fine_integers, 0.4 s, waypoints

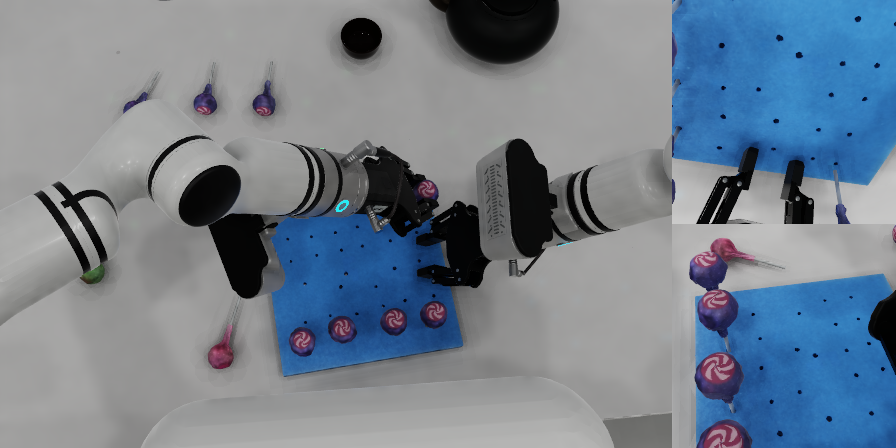R 316 -101 24, 6 58 -81, 100 -10 1, 31. L 366 -92 86, 19 -62 -76, 95 30 0, 23. Camera 103 20 774, 33 -3 -94, -8 -100 0
31642,-10108,2427,-19636,-17839,-6416,3097,36570,-9182,8591,14839,20361,-5500,2276

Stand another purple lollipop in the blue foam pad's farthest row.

31444,-10377,2133,-19679,-17876,-6292,3056,36650,-9026,8307,14842,20365,-5485,1232
